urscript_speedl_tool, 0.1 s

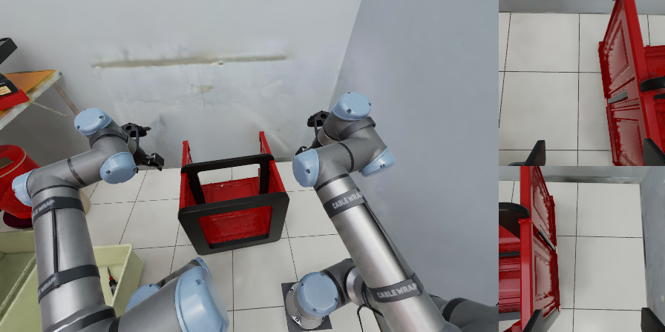R 230 539 528, -3 94 34, 99 -1 10, 88. L -396 574 523, 0 95 32, 100 -3 8, 88. Camera 1062, -1 73 68, 100 1 0

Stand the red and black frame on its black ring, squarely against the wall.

speedl(in_tool([0.004, -0.009, 0.017, 0.01, -0.11, -0.02]), a=5) # right
rq_move(0) # right
speedl(in_tool([0.017, 0.017, 0.018, 0.02, -0.06, -0.02]), a=5) # left
rq_move(0) # left
